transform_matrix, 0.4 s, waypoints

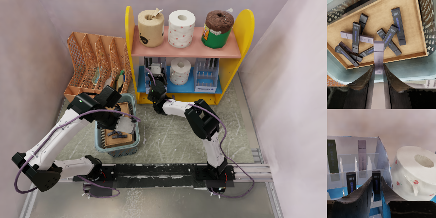R 489 -34 232, 97 -21 15, -23 -95 19, 13. L 170 199 225, 15 -22 -96, -94 26 -21, 12. Camera -178 -8 951, 51 -3 -86, -1 -100 3
right matrix: -0.104 -0.233 0.967 0.489 0.216 -0.954 -0.207 -0.034 0.971 0.187 0.149 0.232; gripper: 0.013
left matrix: -0.292 -0.944 0.153 0.170 -0.942 0.256 -0.217 0.199 0.166 -0.207 -0.964 0.225; gripper: 0.012

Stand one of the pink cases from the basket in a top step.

right matrix: -0.106 -0.233 0.967 0.489 0.215 -0.955 -0.206 -0.034 0.971 0.186 0.151 0.240; gripper: 0.028
left matrix: -0.253 -0.952 0.173 0.169 -0.892 0.161 -0.421 0.177 0.373 -0.261 -0.890 0.244; gripper: 0.000
